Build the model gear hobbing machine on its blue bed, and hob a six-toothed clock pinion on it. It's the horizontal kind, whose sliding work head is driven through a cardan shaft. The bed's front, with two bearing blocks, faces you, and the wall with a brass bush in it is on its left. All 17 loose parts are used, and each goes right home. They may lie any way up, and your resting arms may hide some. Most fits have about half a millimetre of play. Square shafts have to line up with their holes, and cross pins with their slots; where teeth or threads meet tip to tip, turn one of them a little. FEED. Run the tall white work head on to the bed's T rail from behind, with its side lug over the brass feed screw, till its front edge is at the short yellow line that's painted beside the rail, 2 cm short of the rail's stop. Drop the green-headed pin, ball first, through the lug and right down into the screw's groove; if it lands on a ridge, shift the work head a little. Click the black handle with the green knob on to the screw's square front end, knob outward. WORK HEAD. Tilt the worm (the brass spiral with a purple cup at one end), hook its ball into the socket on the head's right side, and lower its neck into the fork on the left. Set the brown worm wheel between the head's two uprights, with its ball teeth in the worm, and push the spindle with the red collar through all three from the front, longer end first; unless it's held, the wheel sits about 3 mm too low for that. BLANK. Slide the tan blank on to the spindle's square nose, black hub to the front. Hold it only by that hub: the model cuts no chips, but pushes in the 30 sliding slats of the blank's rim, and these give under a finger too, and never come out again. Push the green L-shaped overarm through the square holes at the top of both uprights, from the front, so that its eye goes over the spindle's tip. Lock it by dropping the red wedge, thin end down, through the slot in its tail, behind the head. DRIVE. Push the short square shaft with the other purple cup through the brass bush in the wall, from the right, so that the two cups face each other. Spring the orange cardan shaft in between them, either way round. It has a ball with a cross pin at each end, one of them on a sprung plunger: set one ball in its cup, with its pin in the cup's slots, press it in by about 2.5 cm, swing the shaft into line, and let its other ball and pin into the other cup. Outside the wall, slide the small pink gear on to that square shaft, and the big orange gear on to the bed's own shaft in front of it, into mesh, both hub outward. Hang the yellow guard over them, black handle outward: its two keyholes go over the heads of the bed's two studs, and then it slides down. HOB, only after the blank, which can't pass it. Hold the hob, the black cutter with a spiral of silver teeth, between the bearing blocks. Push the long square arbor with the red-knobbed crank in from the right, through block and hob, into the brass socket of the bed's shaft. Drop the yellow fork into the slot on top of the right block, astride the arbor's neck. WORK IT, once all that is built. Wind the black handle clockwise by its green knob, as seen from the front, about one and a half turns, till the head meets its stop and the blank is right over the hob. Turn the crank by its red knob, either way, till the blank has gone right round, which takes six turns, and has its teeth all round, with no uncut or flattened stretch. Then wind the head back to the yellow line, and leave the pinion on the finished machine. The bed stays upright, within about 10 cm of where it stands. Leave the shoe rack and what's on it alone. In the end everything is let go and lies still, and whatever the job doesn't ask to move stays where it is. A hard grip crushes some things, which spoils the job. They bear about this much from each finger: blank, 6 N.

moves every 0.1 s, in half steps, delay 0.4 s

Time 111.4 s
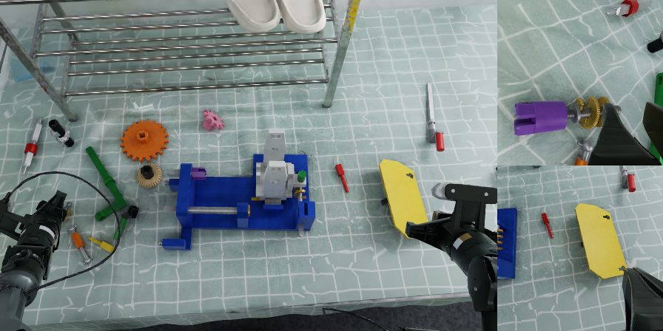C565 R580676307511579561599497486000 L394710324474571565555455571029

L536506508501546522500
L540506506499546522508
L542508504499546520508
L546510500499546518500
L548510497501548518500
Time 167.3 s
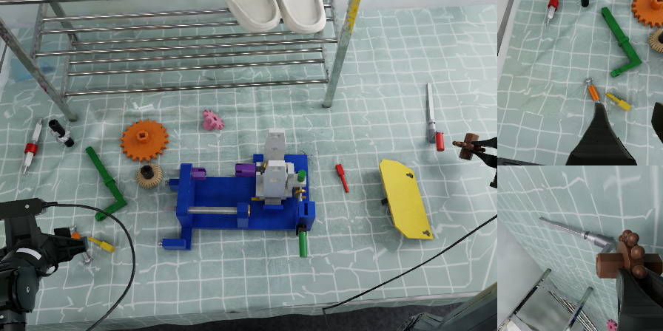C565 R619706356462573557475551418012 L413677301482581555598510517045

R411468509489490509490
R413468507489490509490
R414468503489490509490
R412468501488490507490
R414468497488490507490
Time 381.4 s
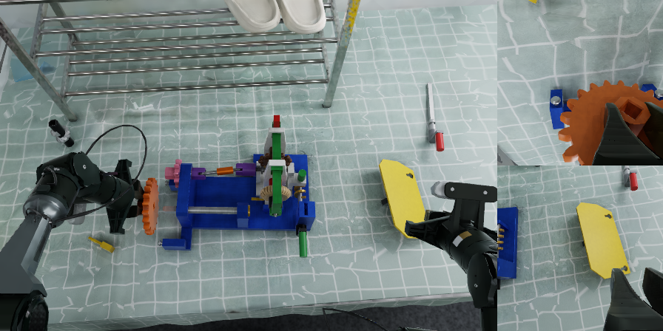C565 R580677308510579560599498487022 L443706323530595510502489599026

L507508486494500498490
L505506488494500498490
L505506488494500498490
L505506488
L503506488
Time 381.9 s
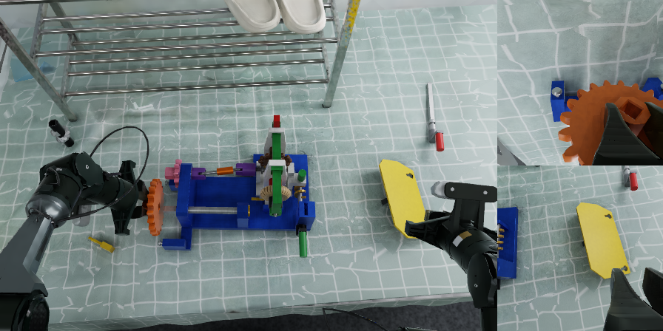C565 R580677308510579560599498487022 L446707322533594509501490600026

L502504492
L502502496
hold
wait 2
L504498502502504500490
L510496507502508500490
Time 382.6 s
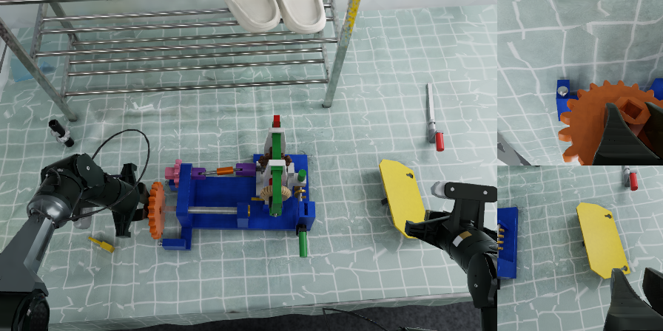C565 R580677308510579560599498487022 L446707321534594507501493600026

L508496504500506500490
L504498502500502500490
L502496504
L500496506
L500496506
L500496506
L500494506
L500496506
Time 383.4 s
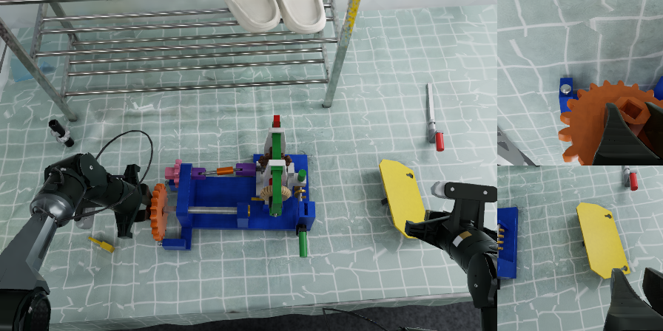C565 R580677308510579560599498487022 L448708320534594505502494600026

L500496506
L500496506
L500496506
L500496504
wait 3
L502498506504498500490
L505498510504496500490
L507498510
L510498509504498502490
L510500501500500500490
L510500495
L508500494
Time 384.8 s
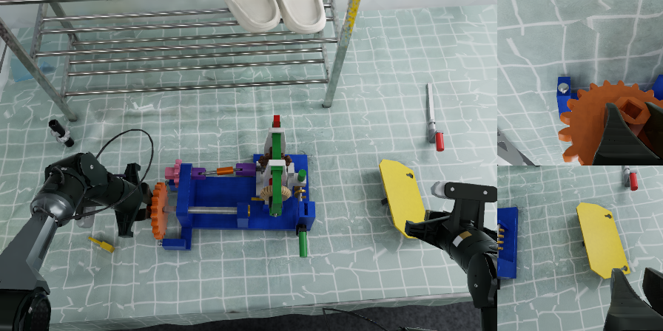C565 R580677308510579560599498487022 L448707321534594506502493600026

L508500496
L508500496
L510500497
L510500497
L508500496
L508500496
L508500496
L502500494498502498490
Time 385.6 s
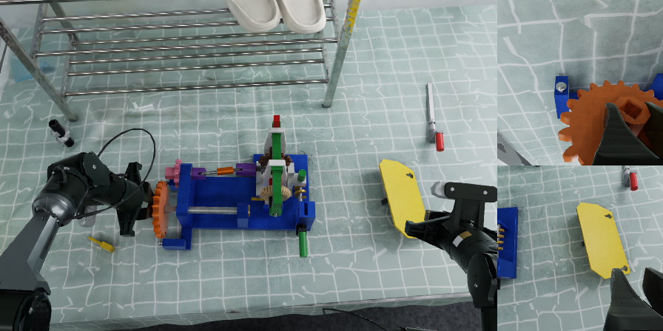C565 R580677308510579560599498487022 L448707321533594506502493600026

L496500494
L492500492496502496490
L494500496
L494500498498500498490
L496500498
L496500496
L494500498
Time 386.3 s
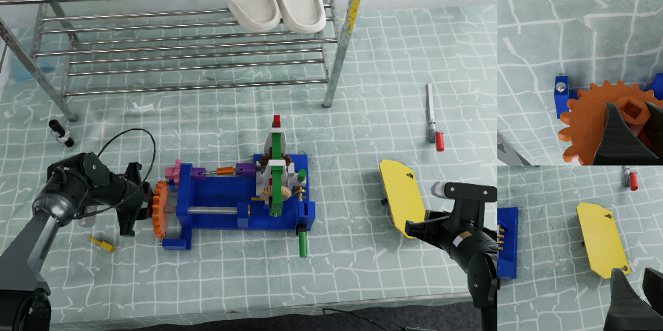C565 R580677308510579560599498487022 L448707321534594506502492600026

L494500498
L494500498
L496500496
L498500496
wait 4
L500502502
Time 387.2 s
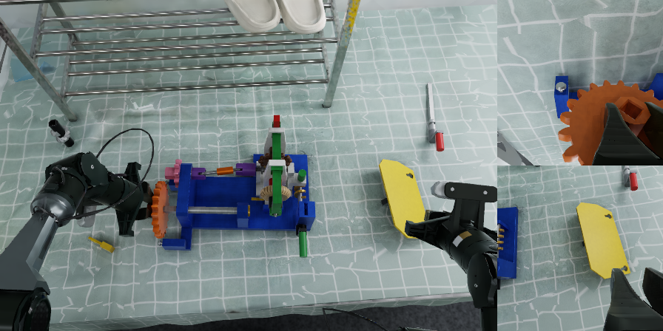C565 R580677308510579560599498487022 L448707321534594506502493600026

L500504506502500500490
L500504502
L498504500500500502490
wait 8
L504500500
L510498499498500500490
L510498499
L510498501
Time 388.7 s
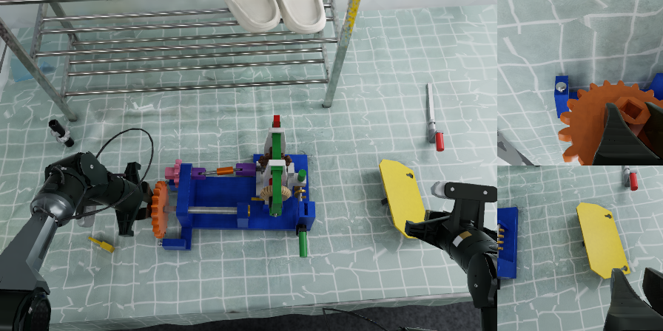C565 R580677308510579560599498487022 L448707321535594506502493600026

L510496503502502500490
L510498503
L510500501502506498490
L510498499
L510498499
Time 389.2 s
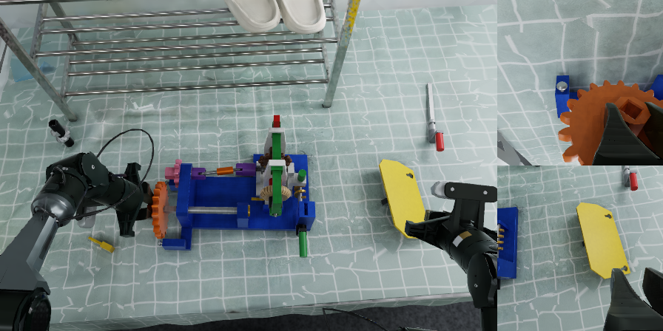C565 R580677308510579560599498487022 L448707321534594506501493600026

L510498499
L510498499
L510498499
L508498498
L508498498
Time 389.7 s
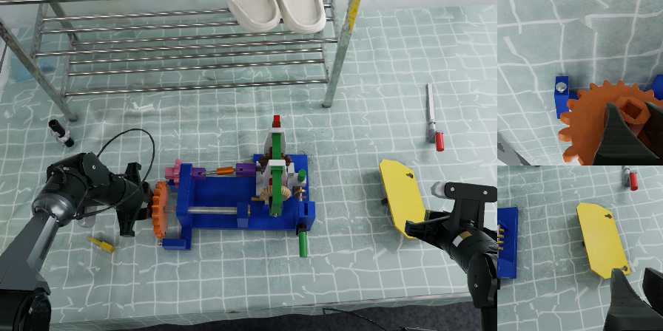C565 R580677308510579560599498487022 L448708321533594506501493600026

L508498498
L508500498
L500500496
L496500494496500498490
L494500494
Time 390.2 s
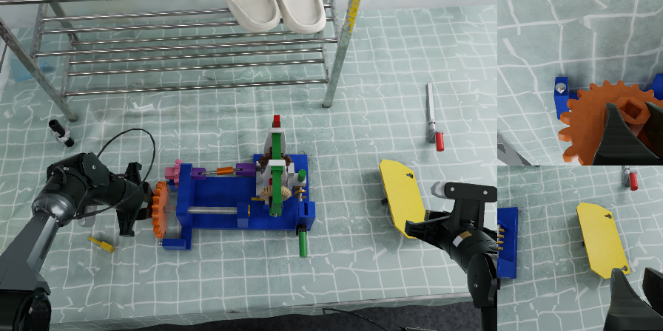C565 R580677308510579560599498487022 L448708321534594506503492600026

L494500496
L492500498498498500490
L492500498
L494500498
L494500498
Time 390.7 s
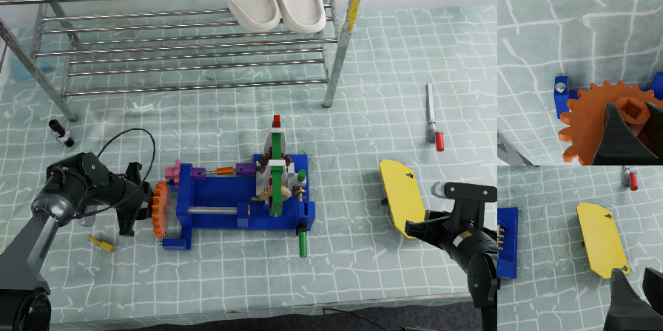C565 R580677308510579560599498487022 L448707321534594506503492600026

L492500498
L494500498
L496500498
L496500498
L496500498
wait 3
L500500506
L501500510502500500490
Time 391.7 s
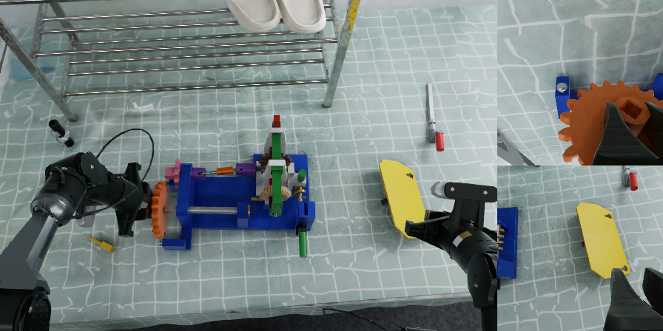C565 R580677308510579560599498487022 L448707321535594506503493600026

L500500508
L500500506
L500500506
L500500506
L500500506
L498500506
L500500506
L500500506
L500500504
L498500506
L500500504
hold
L506500498496500502490
L510498495492500504490
L508500496490500501490
L504500496490500501490
L502502498492500502490
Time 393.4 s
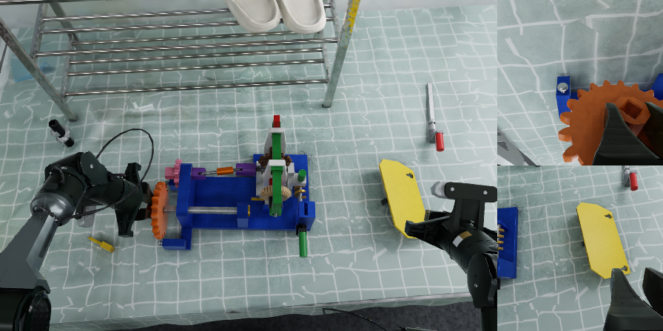C565 R580677308510579560599498487022 L448708321535594505503493600026

L502502500
L504498502502500500490
L506496506508502500490
L506496504510500499490
L508496502512500499490
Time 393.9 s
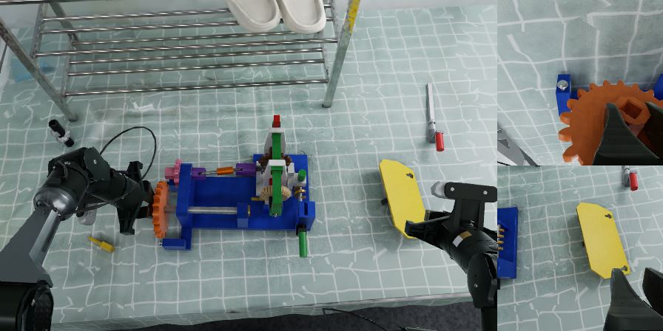C565 R580677308510579560599498487022 L449707321534594502503497600026

L508496500514500499490
L506496500514500499490
L506498500512500499490
L506500500510500499490
L506500502506500498490
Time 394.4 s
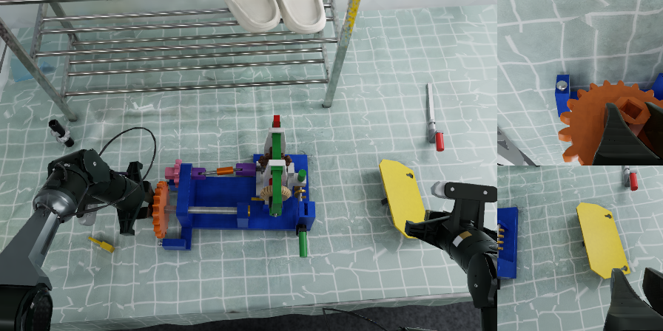C565 R580677308510579560599498487022 L449707321534594505503494600026

L506500504
L502498500498500502490
L498498498494500504490
L496496498492500502490
L496496498490498501490
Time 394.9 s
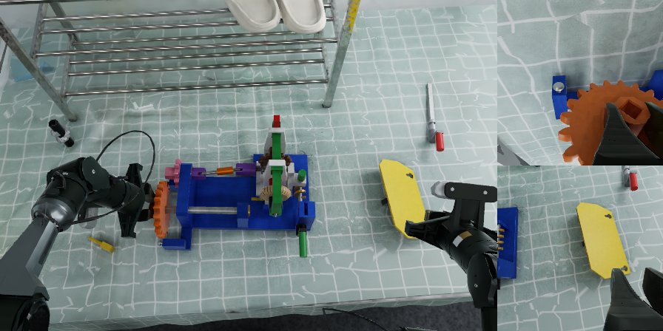C565 R580677308510579560599498487022 L449708322535593510503489599026

L496498502494498502490
L498502504498500502490
L498500504
L498498502
hold
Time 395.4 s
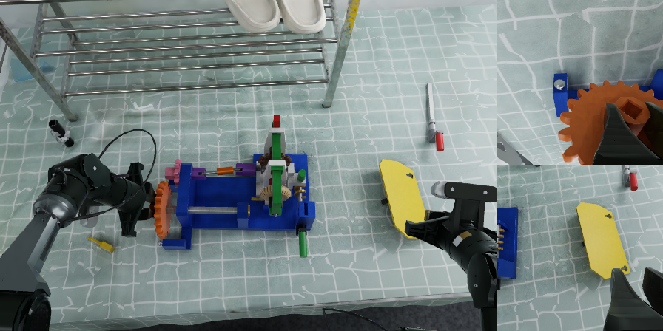C565 R580677308510579560599498487022 L450708321535593507503492600026

L498498504
L496498504
L496498504
L498498504
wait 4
L504498498498500498490
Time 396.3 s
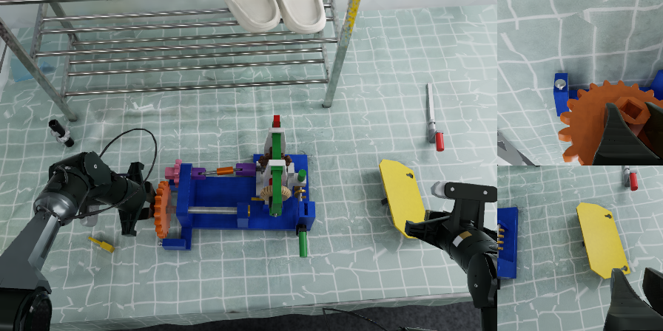C565 R580677308510579560599498487022 L449707321535594506503493600026

L510496495494500498490
L512496495492500498490
L516496495490500497490
L518496495490502497490
L518496495484502499490
L516496495480502499490
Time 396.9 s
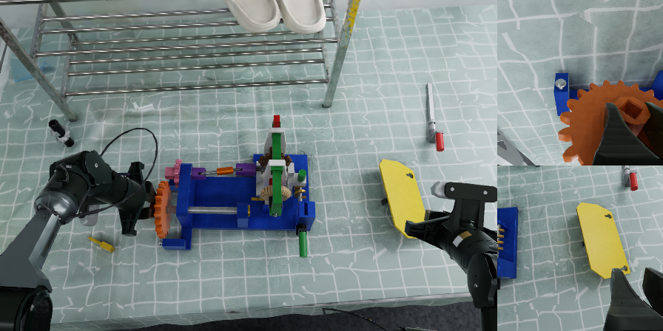C565 R580677308510579560599498487022 L450707321534594504503494600026

L518496499486500499490
L518496501
L518496503500498498490
L516496503
L516496503
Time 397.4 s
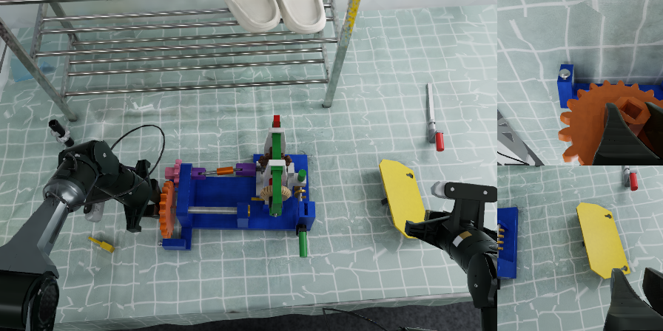C565 R580677308510579560599498487022 L452707321534594495504504600026

L518496501
L520496501
L522494501
L522494499500500494490
L522492499500500492490
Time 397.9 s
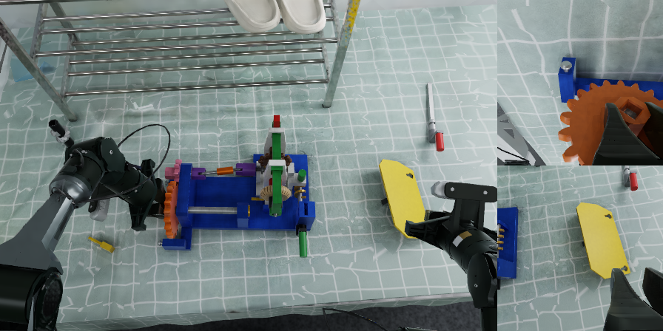C565 R580677308510579560599498487022 L454707321534594493503506600026

L522492499500500492490
L522494499500500492490
L516494501502500494490
L510496503
L504498504502498498490
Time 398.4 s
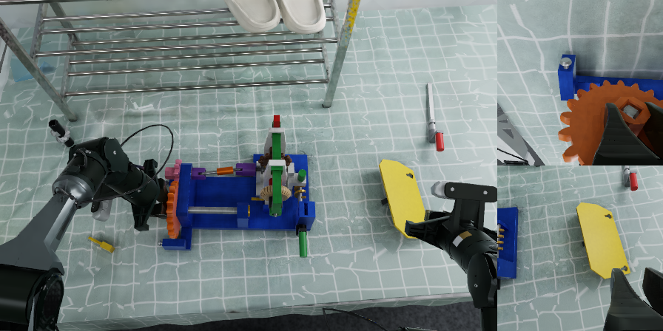C565 R580677308510579560599498487022 L455707321533594493503506600026

L502498504
L498500504
L494500504502498500490
L500500500
L502500498500500496490
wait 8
L502500498500500502518
L502500498500502502518
L502500500500502502514
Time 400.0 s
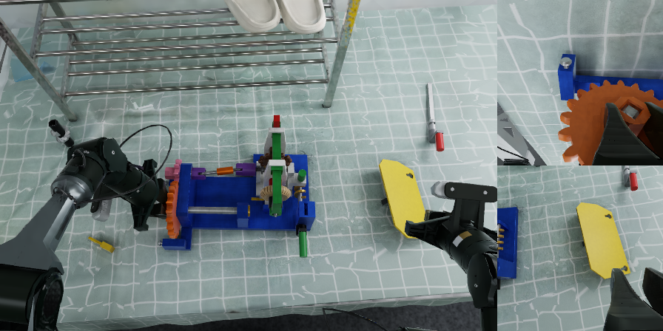C565 R580677308510579560599498487022 L455707321534594493503506600026

hold
hold
hold
R507492526494498498500 L490472501504498502500
R513486551488498497500 L480444503510496503500
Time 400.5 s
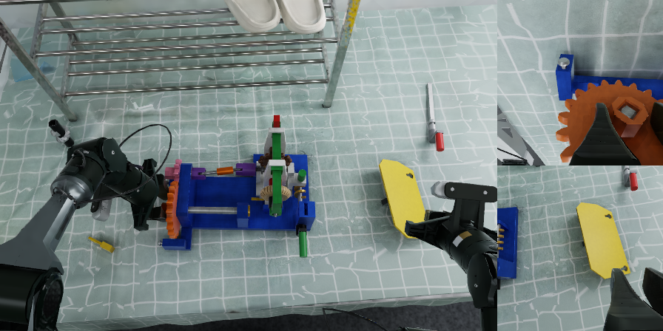C565 R580677308510579560599498487022 L455708322534594494503505600042

R518478571482498497500 L474422501514494503500
R513490553484498499500 L476440499510496503500
R515498555484500501500 L486440501516496501494
R519506563482500501500 L494436504522494501494
R522504575480500501500 L500426508528494499500
R526512577480500503506 L517434515530500496500
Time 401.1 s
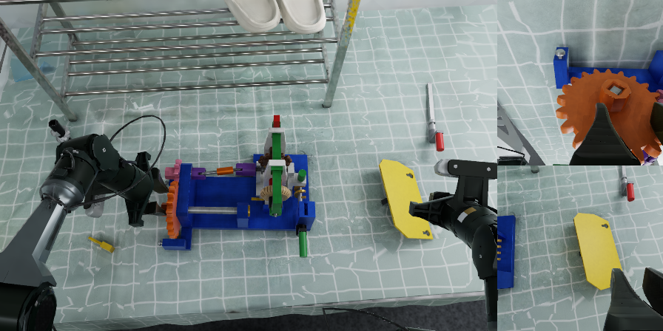C565 R582673316511581557599495487022 L454699323534594501501499600042

R528520578478500503506 L533446520528508492500
R528522574480500503500 L545454524529514490500
R528530572480500505500 L555460527527518489495
R530536570482500505500 L559466529527520487495
R528540568482500505500 L559470529525520489500
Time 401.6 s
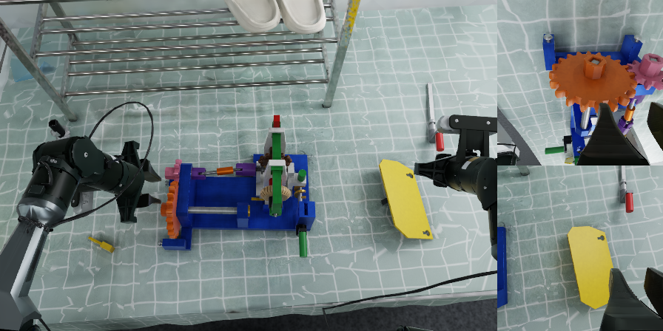C565 R586673331511588547599494487026 L454686324535592517498483599037

R531546564482500505508 L561472529525520489500
R531552562482500505508 L563472529525520489500
R531554558484500505500 L563476529523520489500
R531558554484500505500 L565478527523520489500
R533562552484500505500 L567476526525520487500
